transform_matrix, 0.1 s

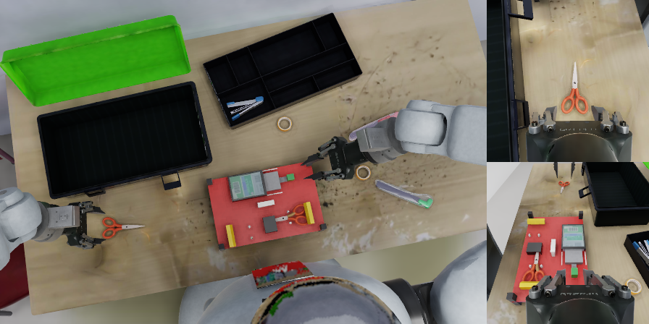R 292 -136 120, 2 67 -75, 100 -3 -1, 28. L 279 341 33, -4 -34 -94, -99 14 -1, 59. Camera 95 49 1343, 20 -4 -98, -21 -98 0
right matrix: 0.025 1.000 0.015 0.292 0.745 -0.029 0.666 -0.136 0.666 -0.005 -0.746 0.120; gripper: 0.028
left matrix: -0.137 -0.990 -0.040 0.279 -0.930 0.142 -0.339 0.341 0.341 -0.009 -0.940 0.033; gripper: 0.059

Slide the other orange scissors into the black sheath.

right matrix: 0.025 1.000 0.016 0.292 0.744 -0.029 0.667 -0.136 0.667 -0.005 -0.745 0.119
left matrix: -0.144 -0.988 -0.051 0.279 -0.928 0.153 -0.339 0.338 0.343 -0.001 -0.939 0.026; gripper: 0.060
